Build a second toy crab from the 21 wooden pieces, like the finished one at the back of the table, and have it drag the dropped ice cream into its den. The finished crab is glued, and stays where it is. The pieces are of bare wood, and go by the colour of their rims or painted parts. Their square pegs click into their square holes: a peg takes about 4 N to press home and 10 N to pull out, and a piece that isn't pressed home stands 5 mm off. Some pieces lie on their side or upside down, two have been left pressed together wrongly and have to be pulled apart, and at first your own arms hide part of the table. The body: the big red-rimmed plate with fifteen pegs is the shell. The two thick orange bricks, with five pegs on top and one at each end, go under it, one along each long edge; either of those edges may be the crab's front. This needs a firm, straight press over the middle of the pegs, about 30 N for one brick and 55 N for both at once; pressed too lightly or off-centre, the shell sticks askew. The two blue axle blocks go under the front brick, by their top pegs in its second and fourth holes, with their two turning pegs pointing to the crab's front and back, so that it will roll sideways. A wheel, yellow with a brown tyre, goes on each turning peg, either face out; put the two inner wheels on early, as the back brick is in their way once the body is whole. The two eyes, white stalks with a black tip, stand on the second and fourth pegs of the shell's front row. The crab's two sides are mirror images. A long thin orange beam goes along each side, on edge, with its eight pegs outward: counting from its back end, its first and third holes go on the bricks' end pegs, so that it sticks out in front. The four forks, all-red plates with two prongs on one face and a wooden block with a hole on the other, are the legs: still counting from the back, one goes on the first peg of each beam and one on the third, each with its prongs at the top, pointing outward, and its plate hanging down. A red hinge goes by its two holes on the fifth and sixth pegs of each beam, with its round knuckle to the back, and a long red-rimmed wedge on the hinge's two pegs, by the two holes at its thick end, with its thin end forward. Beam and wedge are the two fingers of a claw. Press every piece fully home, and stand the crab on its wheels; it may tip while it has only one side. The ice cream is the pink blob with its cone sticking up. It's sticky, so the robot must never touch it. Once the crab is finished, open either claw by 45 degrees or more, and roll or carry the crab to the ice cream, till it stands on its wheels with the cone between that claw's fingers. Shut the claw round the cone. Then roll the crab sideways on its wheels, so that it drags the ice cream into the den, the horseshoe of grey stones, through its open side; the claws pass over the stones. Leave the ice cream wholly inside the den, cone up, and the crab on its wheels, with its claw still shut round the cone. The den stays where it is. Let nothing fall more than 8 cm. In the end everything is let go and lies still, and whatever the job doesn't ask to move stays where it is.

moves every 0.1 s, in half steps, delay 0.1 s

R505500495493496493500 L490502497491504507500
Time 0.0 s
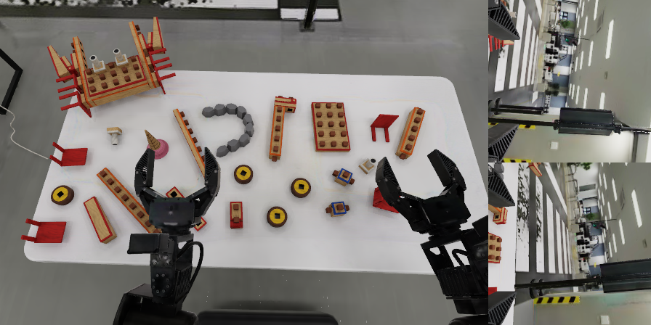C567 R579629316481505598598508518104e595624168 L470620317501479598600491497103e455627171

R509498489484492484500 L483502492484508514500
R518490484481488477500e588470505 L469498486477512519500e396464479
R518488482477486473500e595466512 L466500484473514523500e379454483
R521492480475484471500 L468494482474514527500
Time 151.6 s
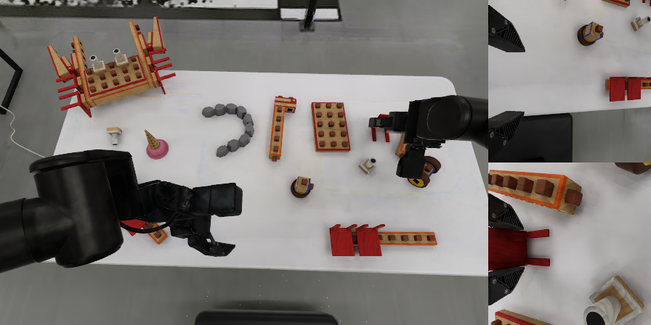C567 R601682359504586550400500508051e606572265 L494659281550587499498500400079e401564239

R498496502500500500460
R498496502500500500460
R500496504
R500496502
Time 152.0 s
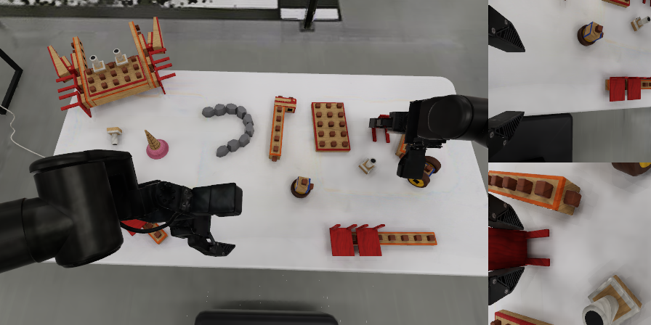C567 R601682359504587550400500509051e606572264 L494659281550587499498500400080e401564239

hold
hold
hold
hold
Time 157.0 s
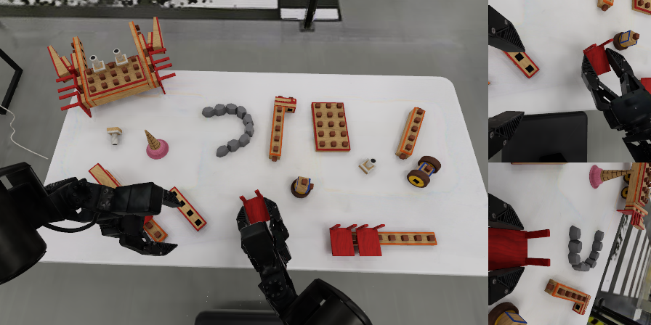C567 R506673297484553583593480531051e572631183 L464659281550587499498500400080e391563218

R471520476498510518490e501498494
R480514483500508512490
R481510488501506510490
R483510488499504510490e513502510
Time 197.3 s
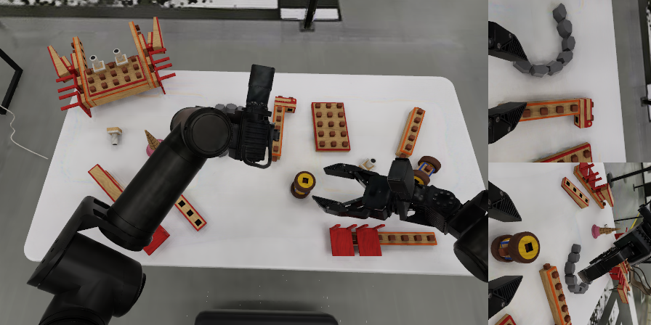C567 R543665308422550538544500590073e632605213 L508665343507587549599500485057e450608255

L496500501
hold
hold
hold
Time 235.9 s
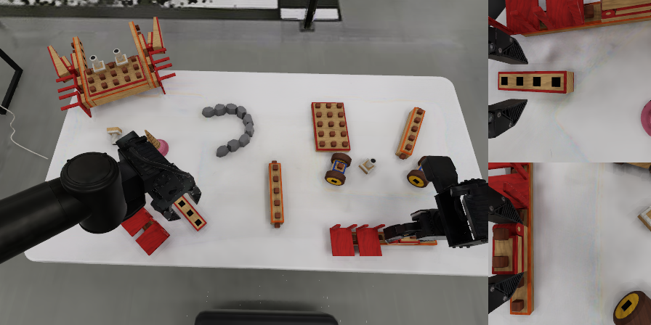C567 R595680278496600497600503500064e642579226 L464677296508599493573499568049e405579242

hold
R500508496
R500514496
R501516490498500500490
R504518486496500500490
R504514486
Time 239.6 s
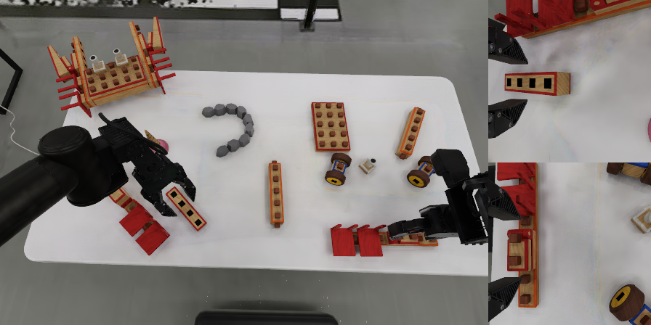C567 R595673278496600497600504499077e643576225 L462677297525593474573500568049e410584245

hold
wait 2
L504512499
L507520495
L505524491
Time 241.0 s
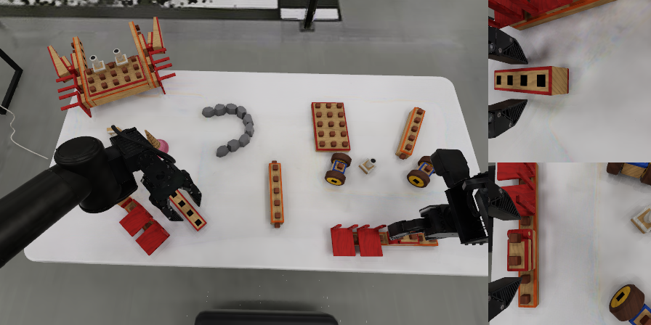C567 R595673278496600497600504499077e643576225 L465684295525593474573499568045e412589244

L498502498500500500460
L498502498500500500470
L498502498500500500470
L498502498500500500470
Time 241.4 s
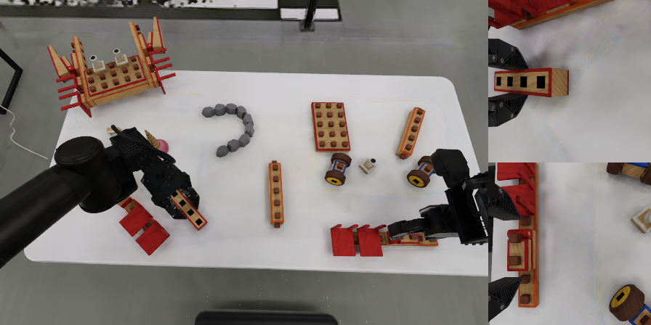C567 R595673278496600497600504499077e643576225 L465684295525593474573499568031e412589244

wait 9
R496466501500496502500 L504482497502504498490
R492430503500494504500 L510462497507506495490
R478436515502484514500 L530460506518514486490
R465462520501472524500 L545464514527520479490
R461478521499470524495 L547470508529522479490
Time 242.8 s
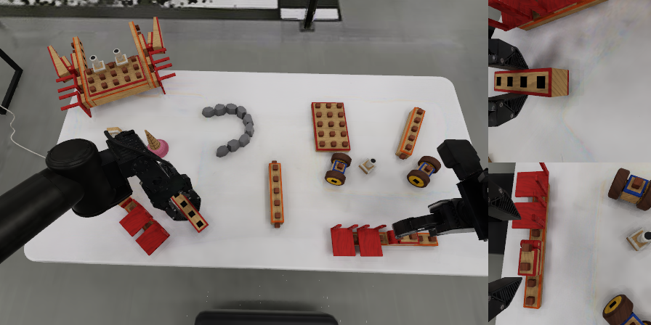C567 R591663278489599495599512509077e644573226 L468680294529593479578490562031e409587241

R461480523501472524495 L546474506527522479490
R459482521501470524493 L548472504527524477490e490502483
R461482521499470524495 L546472506527524477490
R457482523499470526494 L544472505527522477490
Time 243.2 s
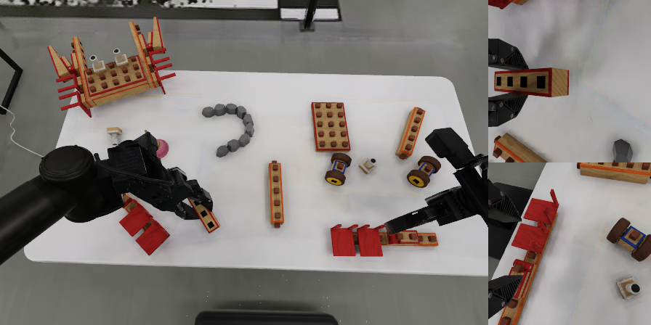C567 R583660281473596490591529531072e640575233 L476676294540591491584468544031e406586238

R459484523501472526500 L544472505527522479490
R457482521501472526495e478504530 L544472505527522479490
R455480519501470526500e486484529 L546472506527522479490
R458482517501466524500 L544472505527522479490
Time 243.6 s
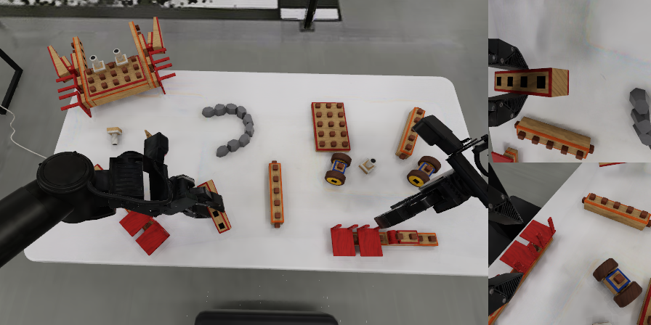C567 R575656285458589483576545547067e635579239 L484673293552585500583449522031e404586236

R454482514503464527500 L546470504527522479490
R452484514504466529500 L546470506529520479490
R458488513507470527500 L546470506531520480490
R462490513507476527500 L546472504533518482490
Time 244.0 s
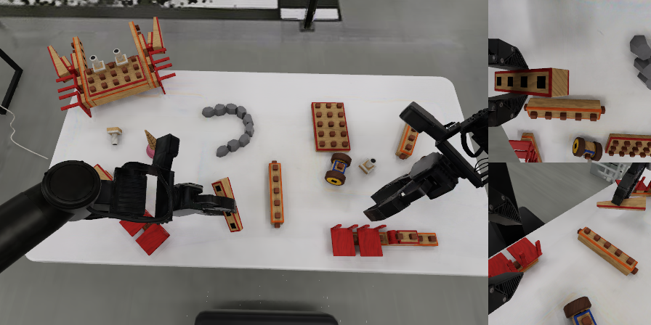C567 R566652289445579474552557564065e633575243 L493669293564577507577436498031e403586234

R462490513508478529500 L546470504533518482490
R462490515510478532491 L546470502533518482490e493492493
R462492513512480532491 L546470506534516484490e493494493
R462492513512482532493 L544472502534516486490
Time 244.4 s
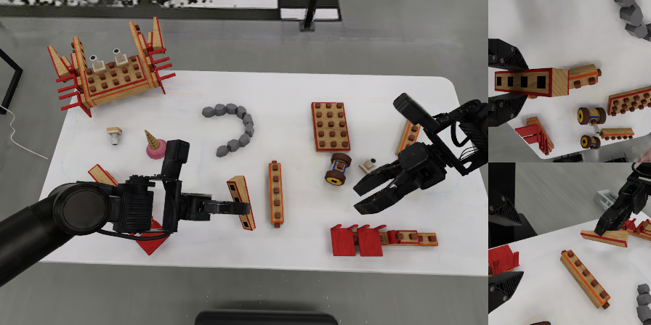C567 R558649292433568469527561575061e631577244 L501666293574566515567431472031e402586231

R460492513512482532500 L546470500534514484490
R460492515512484532500 L545476498534514486490
R460490515512484532500 L545476498534514486490
R462490515512482532500 L546474500534512484490
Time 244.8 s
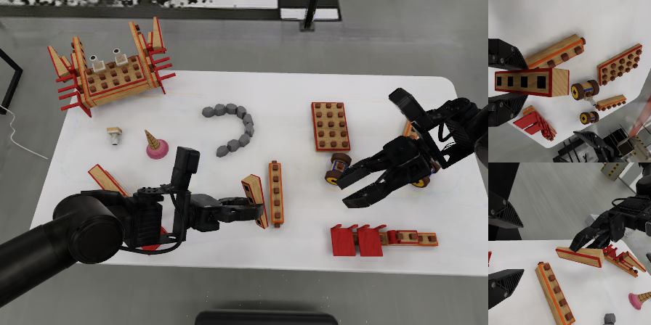C567 R550646295423554465503557582057e628582245 L509662293581554522557436448031e401588228

R460488517512482534500 L547476498536510486490
R460490517512484534500 L547478498536510486490
R460492517512484532500 L547478498536510486490
R456492513512484530500 L540482501534508488490
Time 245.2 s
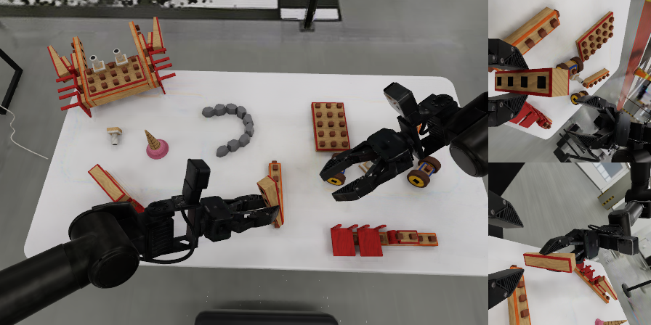C567 R542643298417538459478546586057e620588249 L518658292587540528546448428031e403592227

R456494511511486528500 L536484502530506490490e515520508
R467498508507490521500 L528486505523504493490e513514510
R474502501503496510495 L517488506515502496490
R480504496501500504495 L511488509511500495490
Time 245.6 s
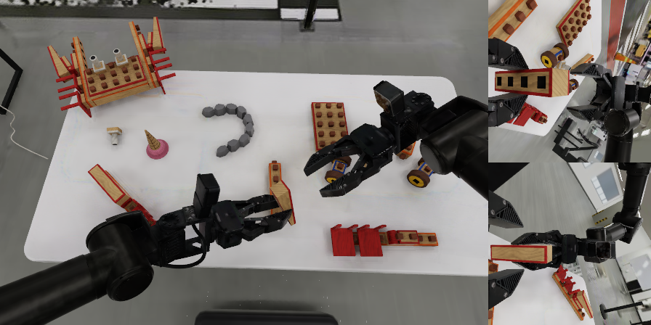C567 R534642299416527453463536586057e610594253 L524656291591530530540460418031e406596227

R481502494 L509492507508500497490
R483502494500498502500 L509492507506500497490
R485502494 L509488509506500497490
R485504494500498502500 L507490507506500497490
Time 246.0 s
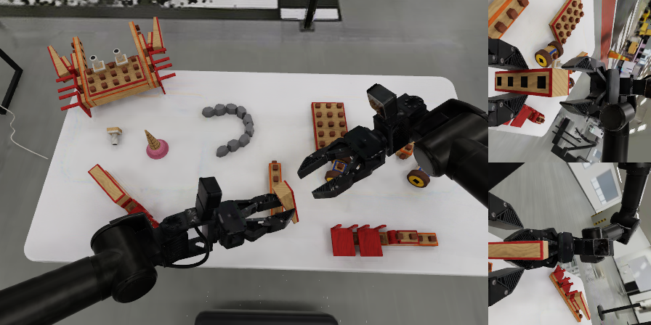C567 R531642298416526453462535586053e609595253 L526656291591527531539464416031e407598227

R485504492 L507490507506500497490
R487504494502500502500 L507492507
R493502495 L505492509
Re501492504 L503490508
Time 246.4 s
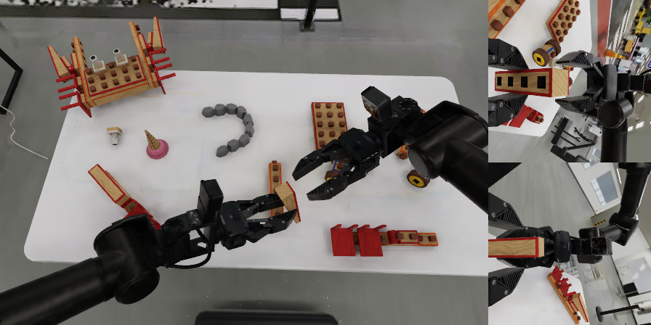C567 R529643297416525452462534586053e608596253 L527656291592525531539465415031e407599227

Re499490506 L501490508
L503490508
L503490508
L501490508
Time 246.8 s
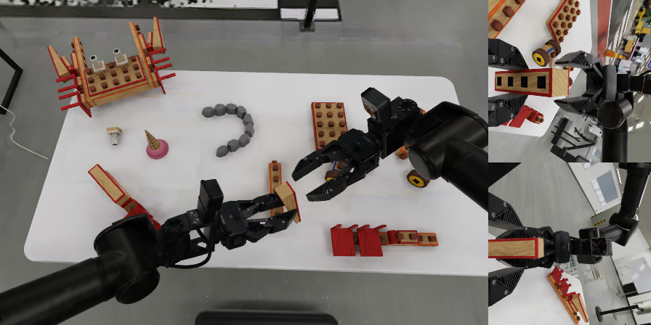C567 R529643297416525453462533586053e609595253 L527656291592525531539465415031e407599227

L501492506
L501494504
hold
hold
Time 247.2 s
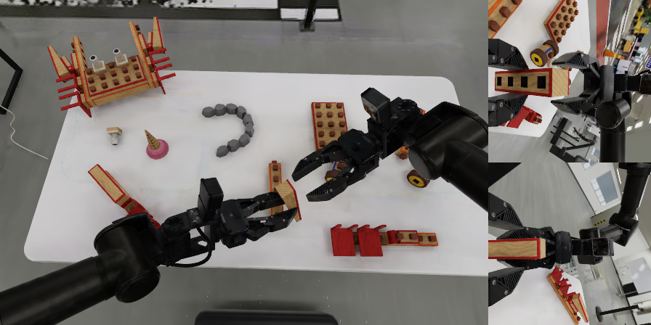C567 R529643297416525453462534586053e608595253 L527655292592525532539466414031e407599227

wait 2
R491506495498500504500
R481512490495502505500
R483510488495502505500
R487504490
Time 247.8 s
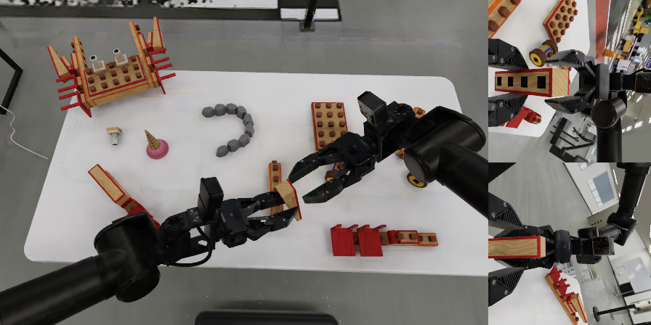C567 R527644296415522453462534586053e607596253 L527655292592524532539466414031e407599227

R485502492
R483502490
R485504490
R487504490
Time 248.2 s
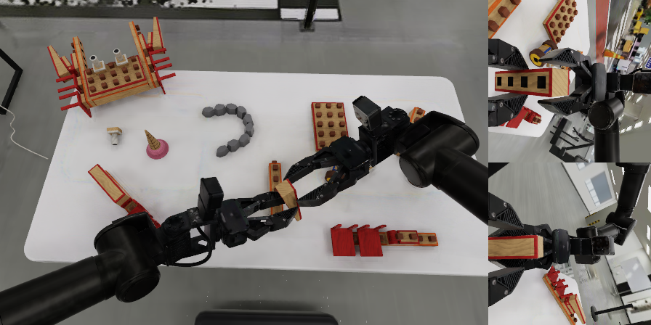C567 R524645295414521453462534586053e607597253 L527655292592524532539466414031e407599227

R491504491
R491504491
R489504491
R493504493498498498460
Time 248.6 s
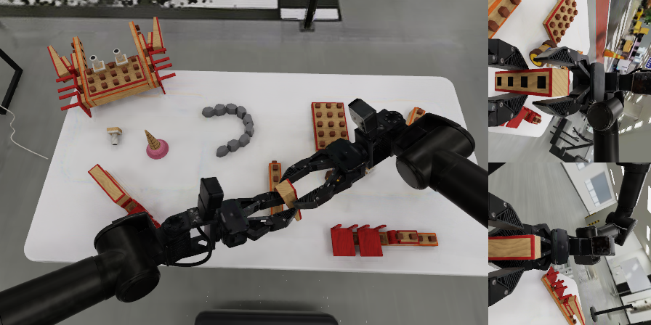C567 R522645294414521453462534586053e607598252 L527655292592524532539466414031e407599227

R499502496498498498460
R500502498500500500460
R500502500500500500470
R500502500500500500470
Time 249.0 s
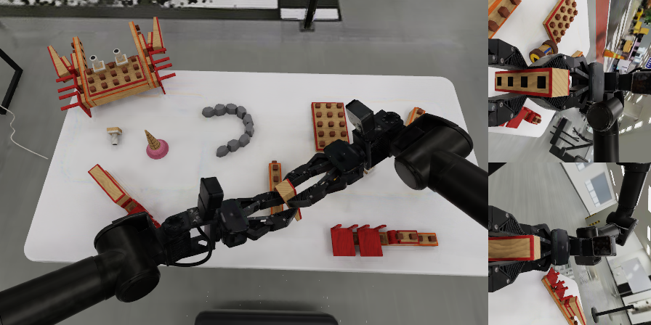C567 R521645293414521453462535586031e607598252 L527655292592524532539466414031e407599227

R500500500500500500470
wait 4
L500500500502502500521
L500500500502502500521
L500500500500500500519
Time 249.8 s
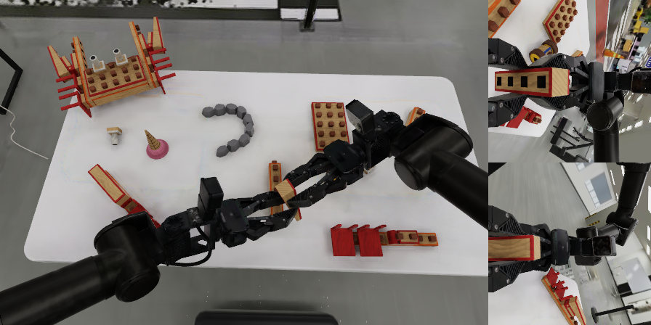C567 R521645293414521453461535586031e607598252 L527654292592524531538466414038e407599227

L498504500500500500508
L498504500
L498504498
hold
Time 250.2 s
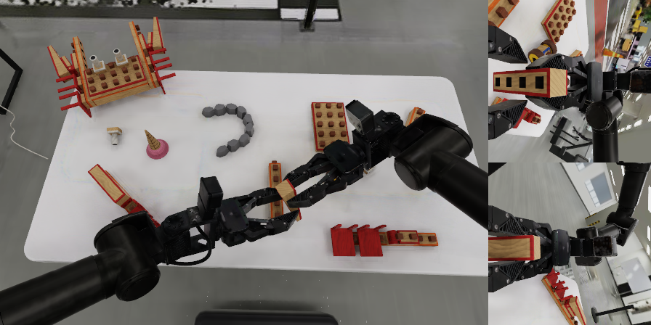C567 R521645293414521453462535586031e607598252 L527654293592524531538467414051e407599227

hold
L477496491
L460490485
L455492486
L479494491
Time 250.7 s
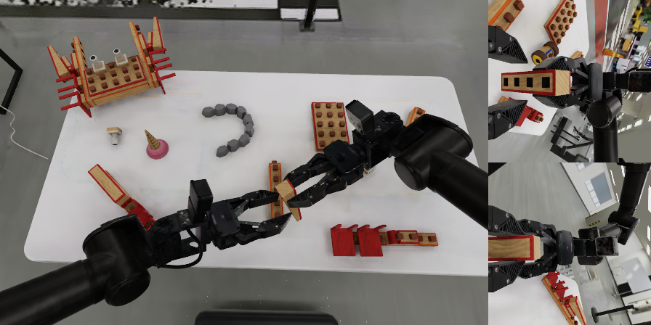C567 R521645293414521453462535586031e607598252 L522653291592524531538467414051e405596225

L481494494
L479492491
L477494493
L485494494
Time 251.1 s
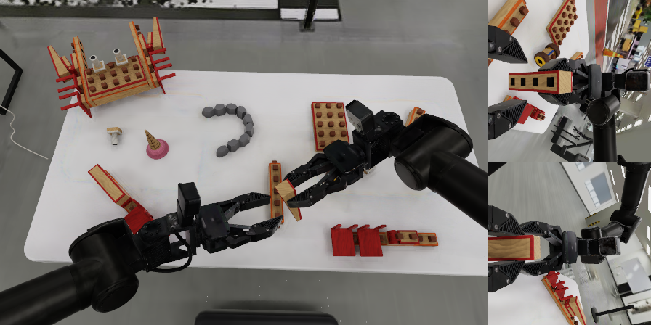C567 R521645293414521453462535586031e607598252 L517652289592524531538467414051e402593223

L484496496
L484496496
L484496496
L486494496
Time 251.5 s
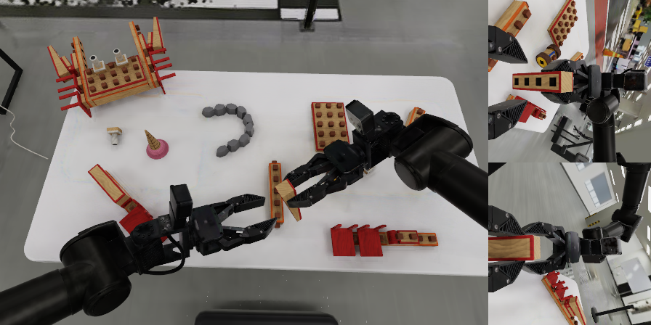C567 R521645293414521453462535586031e607598252 L515652288592524531538467414051e400591222

L490496497
L496498500
hold
hold
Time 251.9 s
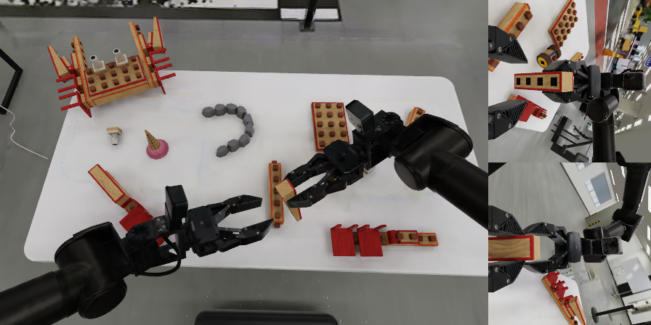C567 R521645293414521453462535586031e608597252 L513651287592524531538467414051e399590221

hold
R515498496503500492490 L473508491
R529494494506500487490 L446516483
R531492494508500485490 L440526482
R538492489508500481490 L442526481
R550490484511500475490 L437526476
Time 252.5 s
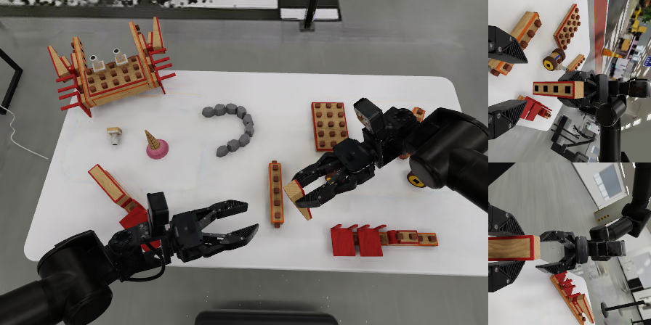C567 R526644292416531455466535587031e615593250 L504653285592523531538467414051e397588218

R550490488511500477490 L440526480
R552492484511498473490 L469516488
R563498482514500468490 L492506497
R546496490511500479490
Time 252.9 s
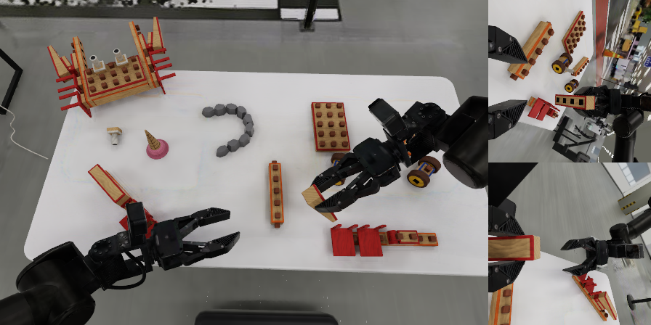C567 R537643290424549458473534590031e626584247 L496656282592524531538467414051e396585215

R546500488511500479490
R561510481514502469490
R548502490511502477490
R544500487511500479490
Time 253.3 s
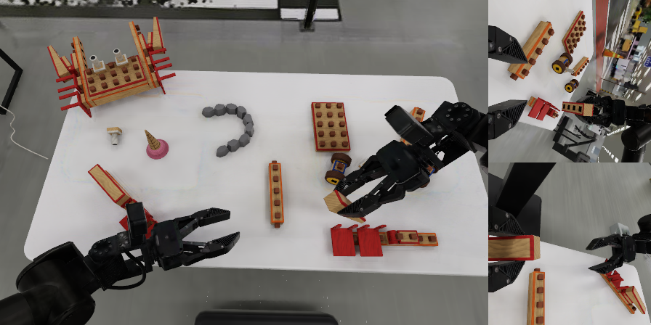C567 R548643287433565464480530593031e634577241 L496657282592524531538466414051e396585215

R558504485514500471490e528476469
R546500490511500479490
R540506489510502481490
R558522487514504471490
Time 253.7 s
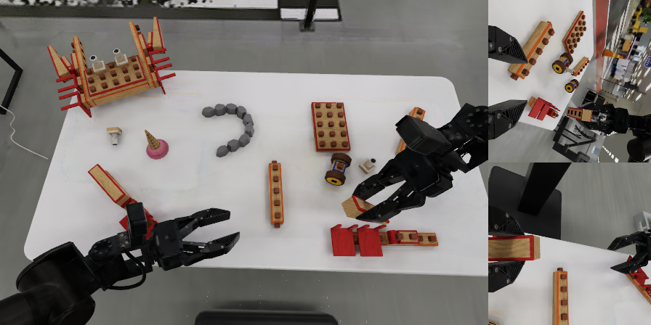C567 R558644285444578470485526595031e638572237 L496657282592524531538466414051e396585215

R548518488511502477490
R542520487511500479490
R556530487513502473490
R546524486511502479490
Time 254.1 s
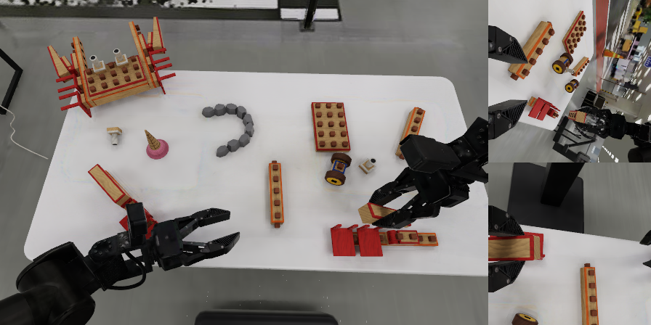C567 R569649283459589479492519598031e642569232 L496657282592524531538466414051e396586215

R546524486511502479490
R558532487513502473490
R546526486509502479490
R544526485509502479490
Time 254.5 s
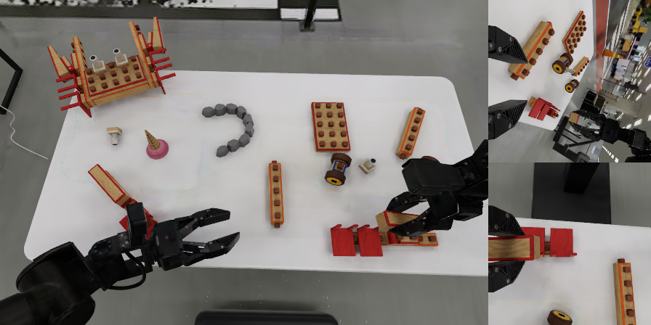C567 R579654281474596487497512599031e644568227 L496657282592524531538466414051e396586215

R556530487513502473490
R544526483511502479490
R534526486508502483490
R533528490508502485490
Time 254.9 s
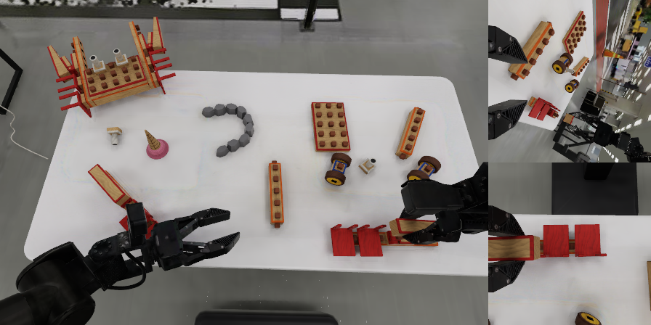C567 R589659279489599496500504600031e646567224 L496657282592524531538466414051e396586215

R528528487506500487490
R524524489503500488490
R517518490503500490490
R509518495
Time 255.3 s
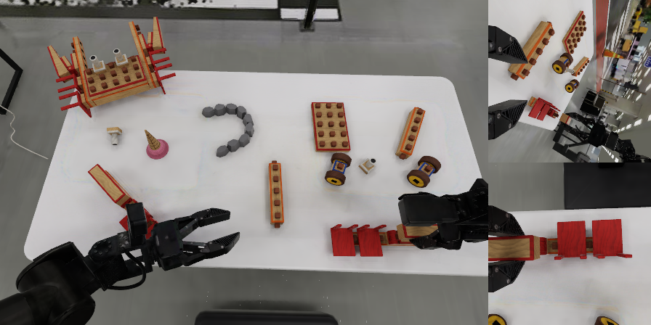C567 R595663278498600500501500600031e646568223 L496657282592524531538466414051e396586215

R500518496
R500518498e498516498
R498518498e498516498
R498516500
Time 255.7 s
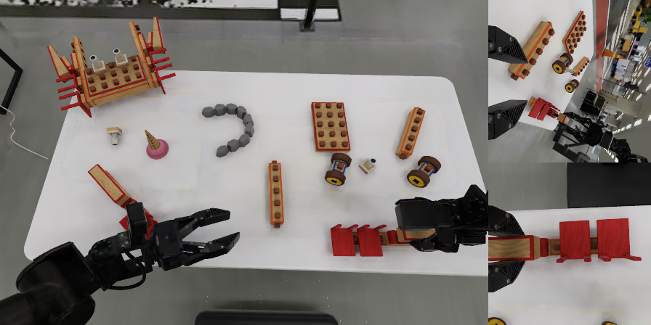C567 R596667277500600501501499600031e646570223 L496657282592524531538466414051e396586215

R498514502
R500508502
R498504500
hold
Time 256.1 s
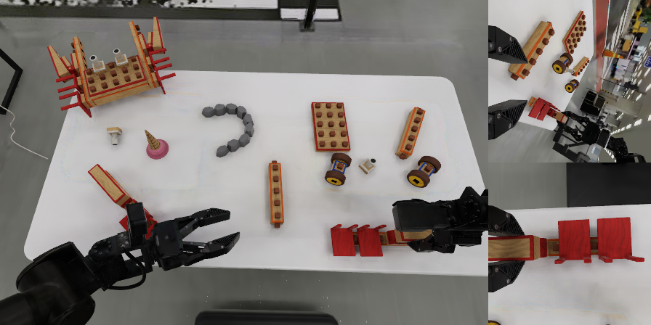C567 R596669277500600501501499600031e645571223 L496657282592524531538466414051e396586215

hold
R500502498500498504490
R500502496499498508490
R504502497
R500504500
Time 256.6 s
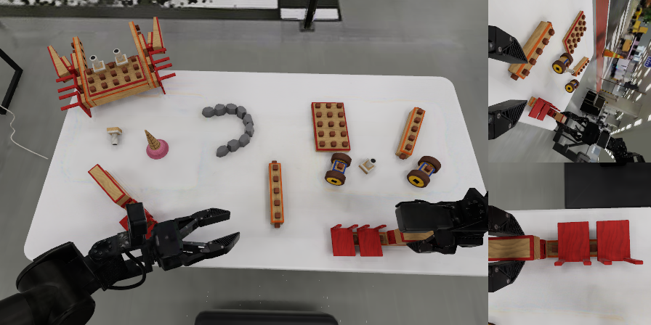C567 R596669277497600500501500600031e646571222 L496657282592524531538466414051e396586215

R498506500
R498506500
R498508500
R496508500
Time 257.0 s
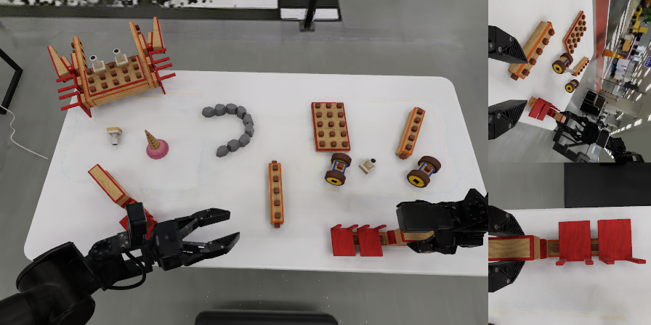C567 R596670277497600501501499600031e646571221 L496657282592524531538466414051e396586215

R496508500
R498508498
R498506498
R498504498
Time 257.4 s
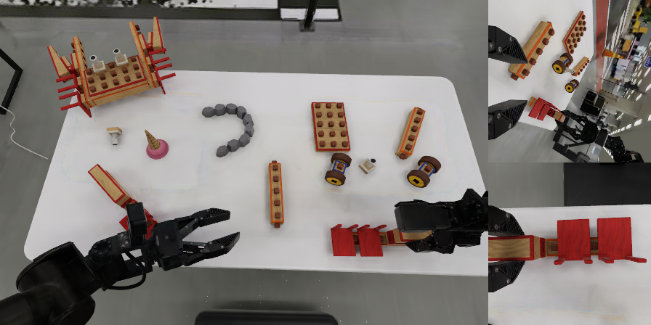C567 R596671277497600501501499600031e646571222 L496657282592524531538466414051e396586215

hold
hold
hold
hold
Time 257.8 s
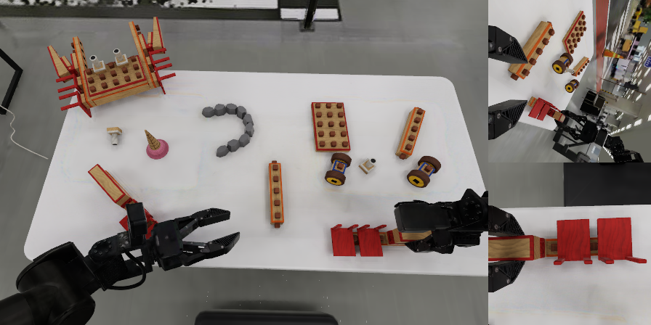C567 R596671277496600501501500600031e646571222 L496657282592524531538466414051e396586215

R500506498
R500512496
R501516490496500500490
R502518486
R502514486
